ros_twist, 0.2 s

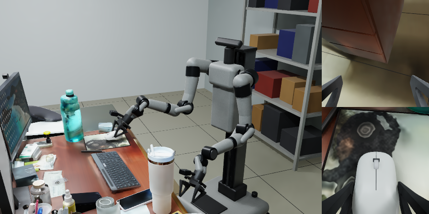R 651 -277 42, 69 -18 -70, -26 -97 0, 57. L 593 281 -103, 73 13 -67, 0 -98 -20, 89. Base. Camera 1493 1233 828, -58 -74 -34, -79 62 0

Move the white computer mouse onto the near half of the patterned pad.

right_twist: {linear: {x: -0.042, y: 0.003, z: -0.013}, angular: {x: 0.00, y: 0.02, z: -0.01}}
right_gripper: {position: 0.050}
left_twist: {linear: {x: 0.000, y: 0.000, z: 0.000}, angular: {x: 0.00, y: 0.00, z: 0.00}}
left_gripper: {position: 0.089}
cmd_vel: {linear: {x: 0.000, y: 0.000}, angular: {z: 0.00}}
